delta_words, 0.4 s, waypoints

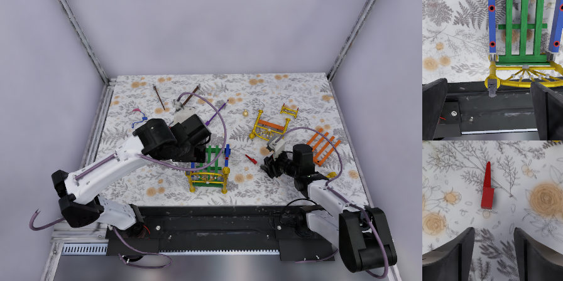R 203 900 424, -60 51 61, 71 -1 70, 40. L -94 698 362, 5 83 55, 100 0 -8, 84. Camera 949, -2 86 51, 100 2 0

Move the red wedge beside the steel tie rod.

R left 15 away 24 tipaway 3 cw 7 tipleft 2 open 1 L right 0 open 1
